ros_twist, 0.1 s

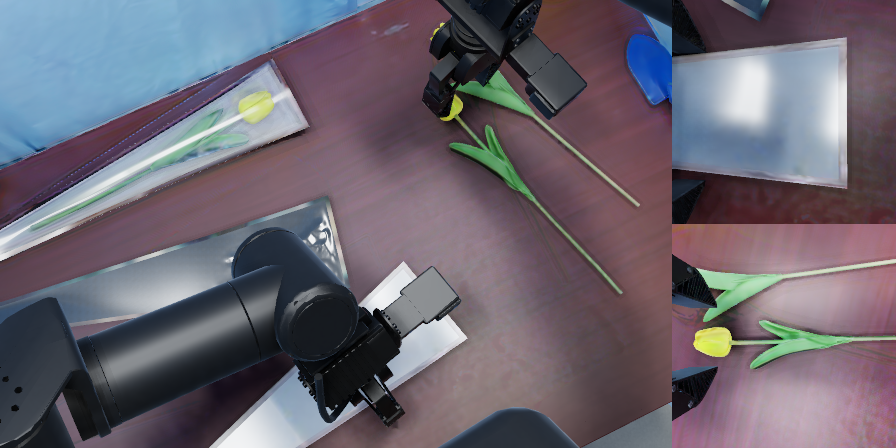R 473 -279 68, -3 0 -100, -26 97 0, 56. L 240 -35 -10, 1 -6 -100, -97 -22 0, 105. Camera 162 28 1090, 22 -10 -97, -43 -90 0

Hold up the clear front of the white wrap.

right_twist: {linear: {x: 0.000, y: 0.000, z: 0.000}, angular: {x: 0.00, y: 0.00, z: 0.00}}
right_gripper: {position: 0.055}
left_twist: {linear: {x: -0.009, y: -0.004, z: 0.014}, angular: {x: -0.02, y: 0.01, z: -0.03}}
left_gripper: {position: 0.093}
